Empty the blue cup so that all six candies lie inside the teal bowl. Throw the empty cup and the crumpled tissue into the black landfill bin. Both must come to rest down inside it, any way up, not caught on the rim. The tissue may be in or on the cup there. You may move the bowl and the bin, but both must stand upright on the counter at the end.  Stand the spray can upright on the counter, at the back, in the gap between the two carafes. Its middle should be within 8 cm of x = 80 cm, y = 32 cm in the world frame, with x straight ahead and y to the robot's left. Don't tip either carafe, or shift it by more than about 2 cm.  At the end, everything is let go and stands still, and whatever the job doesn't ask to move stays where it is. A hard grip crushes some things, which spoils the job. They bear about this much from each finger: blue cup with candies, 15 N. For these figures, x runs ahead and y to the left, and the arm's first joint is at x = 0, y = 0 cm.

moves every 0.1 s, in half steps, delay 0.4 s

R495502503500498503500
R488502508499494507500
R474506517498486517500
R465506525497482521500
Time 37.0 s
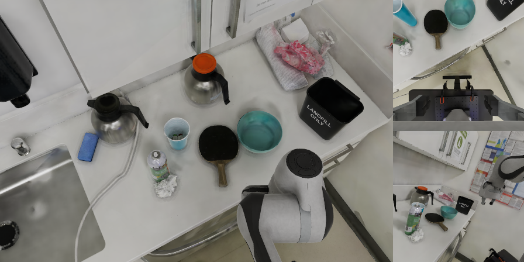C562 R549729312502600498600498498079e548641199

R450510536498478530500
R440510543499472534500
R436514550502470540500
R437514553504472541500
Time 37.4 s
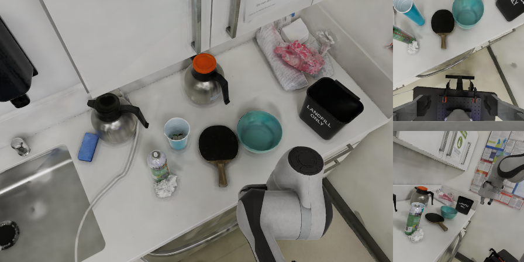C562 R545729313494600496600506506078e550640202

R434516556508474542500
R433516561511474542500
R435522568517476542500
R436524572521478540500
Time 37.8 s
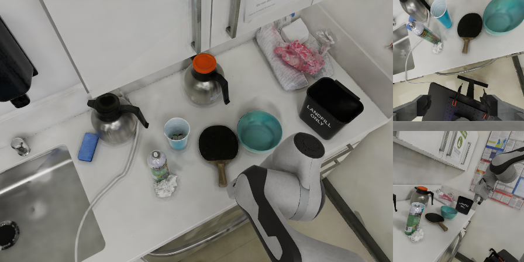C562 R533732322470595493592531526078e554636216

R438532576526482537500
R438534579529484537500
R443544586535488533500
R447550590537490530500
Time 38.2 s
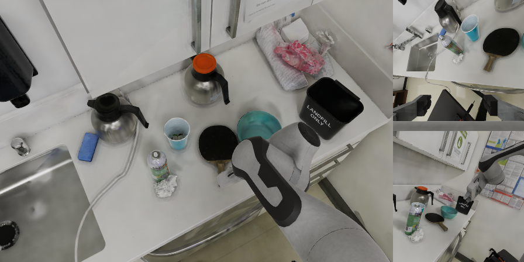C562 R519736334444583493572552546078e553635234

R450562589540494525500
R453568589544498520500
R461578586547502513500
R469582583549504508500
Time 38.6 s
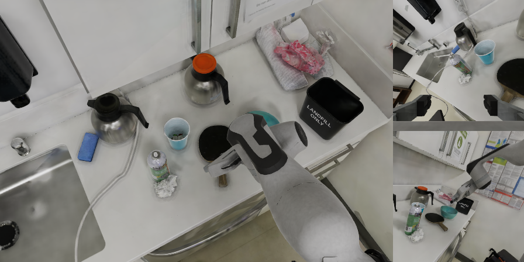C562 R507744351426567503552554566078e545638254

R476588575547506502500
R482590572545508497500
R486578557538510494500
R490564545529508494500
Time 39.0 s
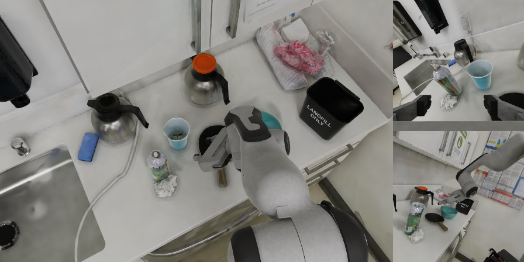C562 R498759368418553521544535582078e535648274

R496540529521506495500
R498526520514504496500
R500512508507502498500
R500504503
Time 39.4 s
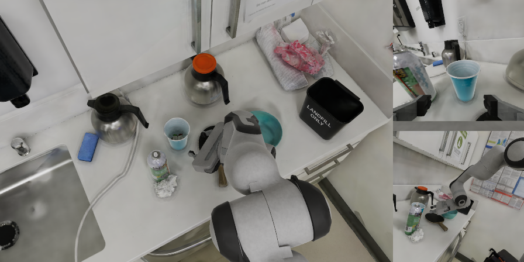C562 R494776381421546540549508587078e528660287

hold
hold
hold
hold
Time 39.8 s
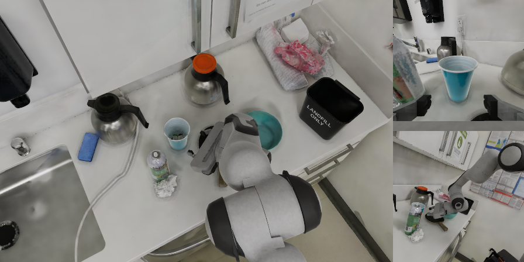C562 R494781385423544546551500586078e527664291

R493506505
R486512509502500504500
R470528519505500510500
R462538525508500512500
R459542528509500514500
R459536528508500515500
R465528525506500514500
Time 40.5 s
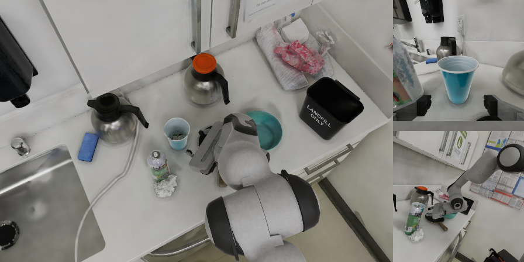C562 R491782386422542546551500586078e526666292

R470526522506500511500
R473516519505500507500
R475512516
R482506511
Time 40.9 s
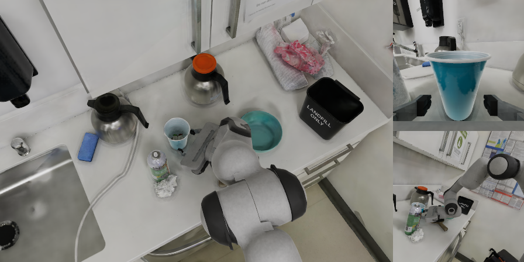C562 R483790391418531548551501586078e524676299

R488506508
R495502503500500500495
R499502501500500500495
R500502500500500500495
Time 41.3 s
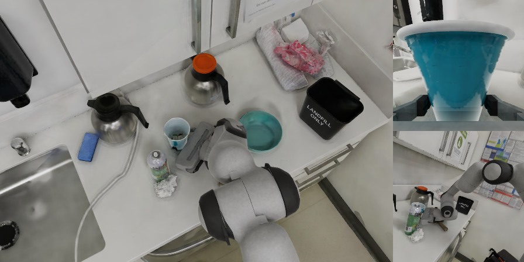C562 R478793394417526549551500586078e523682301

hold
hold
hold
R500494500
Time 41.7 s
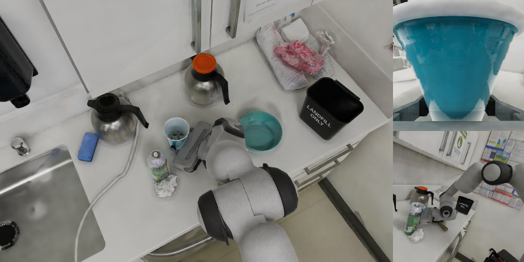C562 R476794395417526549551500586072e523683302

R500486500
R504460501
R508442500
R518428498
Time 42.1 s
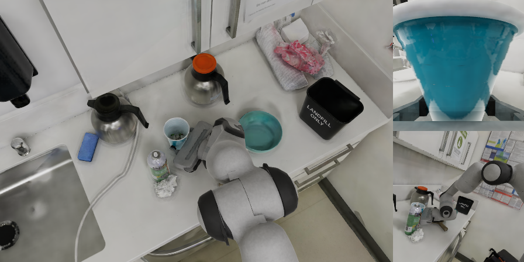C562 R476794395417526549551500586072e523683301

R525428496
R522448496
R515466498
R505490497
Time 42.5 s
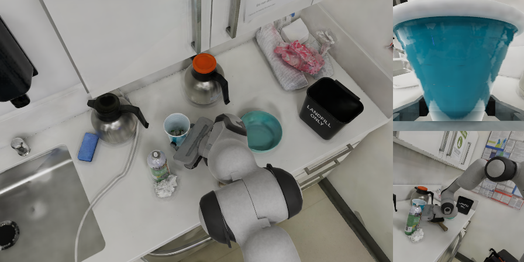C562 R478785396417525550551500586072e524678299

R501496499
hold
hold
hold
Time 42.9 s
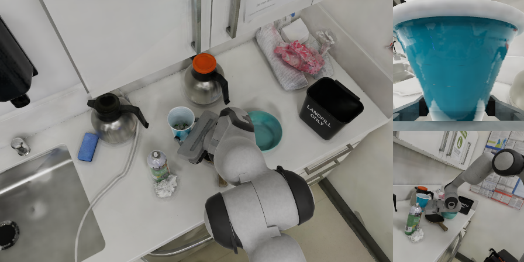C562 R481775396417526549551500586072e526670295

R508496494495504503500
R518492492492508506500
R542486483484516515500
R555480480477522523500
R572474470472526529500
R576470466466530532500
R579468466466532532500
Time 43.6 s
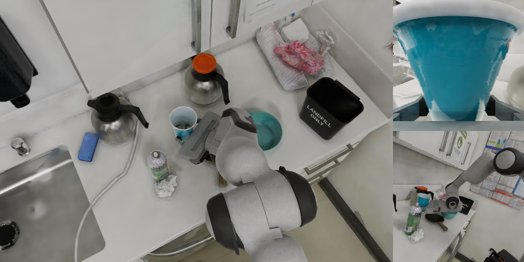C562 R484774394418526552555507583072e528668294

R577470467466532532500
R576472469466532532500
R576474469466532532500
R564476476465528536500
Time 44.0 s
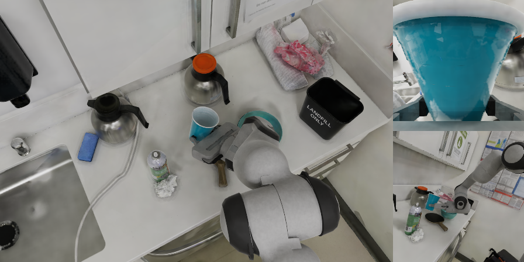C562 R500769389425522563566537565072e535660290

R553482483465524539500
R535494499467520543500
R523502507467516546500
R509506516469514550500
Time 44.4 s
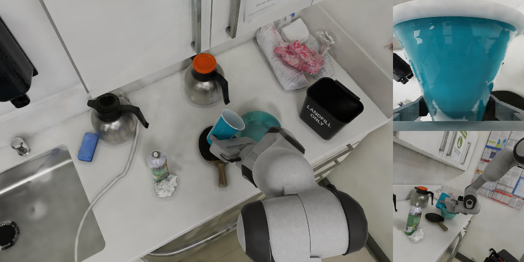C562 R516763383436523574565567535072e541653282

R508508521468512551500
R511508523470510548500
R514508523472510547500
R520508523473510546500
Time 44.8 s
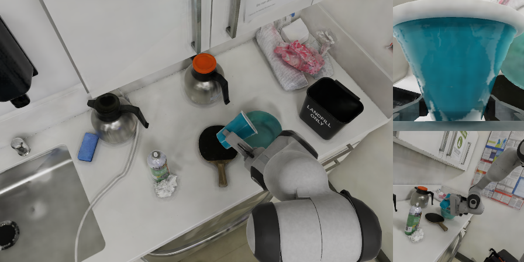C562 R523762382440521577541591506072e545651281

R520508523473508543500
R523506523474506541500
R523504523475506540500
R524506521478506537500
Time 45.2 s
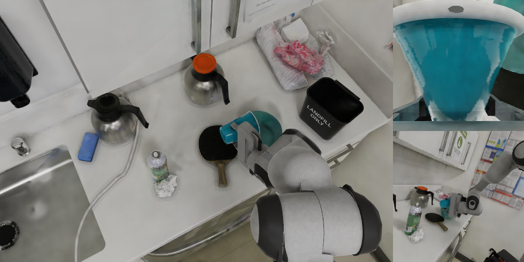C562 R525763386440518578509598485072e547654284

R522506520478504534500
R521504519478502534500
R521502519481504534500
R524500518481504534500
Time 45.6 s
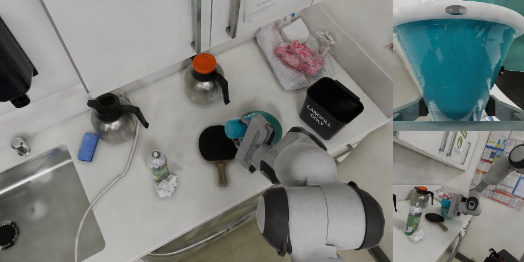C562 R531765391440514579474589464072e551657288

R525502517479504535500
R527498518478502537500
R527498518478502537500
R524498516481502534500
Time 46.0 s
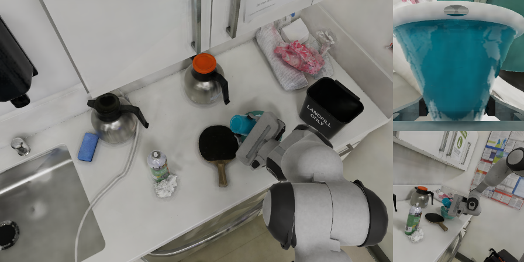C562 R535765394440511579451573452072e554660290

R519498514483502531500
R512500508490500520500
R507500507494500510500
R503500503498500506500
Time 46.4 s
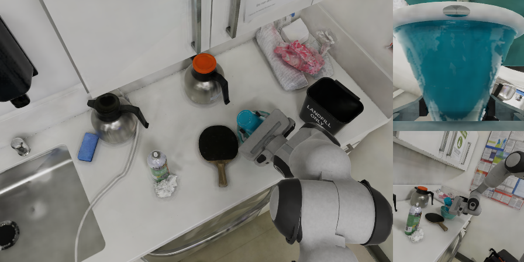C562 R541765398439508579433548444072e558662292

hold
hold
hold
hold
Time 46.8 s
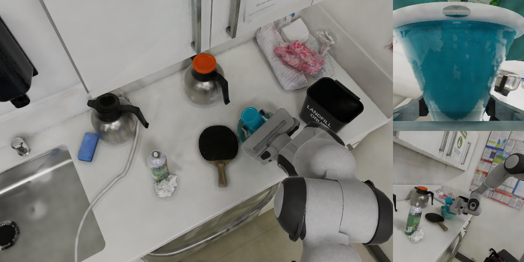C562 R544764400439505579427535441072e560664293

R503492503500502503500
R506482502498506506500
R520460504498512511500
R531444504497516516500
R557436511495520517500
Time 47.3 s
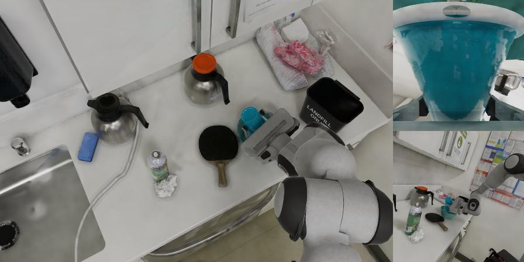C562 R544764400439505579426534441072e561663292

R573438514495520517500
R590440519495518517500
R597446520497516516500
R602448524497514513500
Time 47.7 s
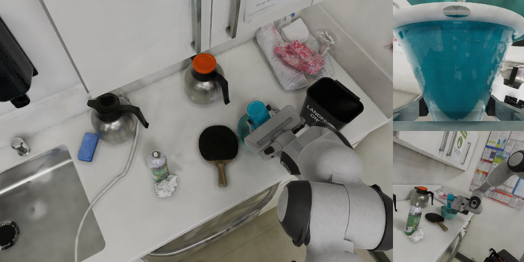C562 R549755401446501584419525448072e561660289

R598450523495514514500
R598456523497512513500
R598460523498512511500
R598478523498508509500
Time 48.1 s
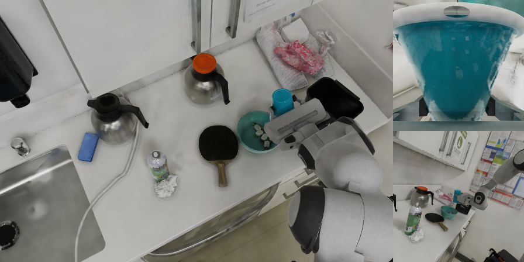C562 R569743405458497591410514459072e565656284

R596490524498506506500
R596498524499504504500
R596500524499502504500
R582506522
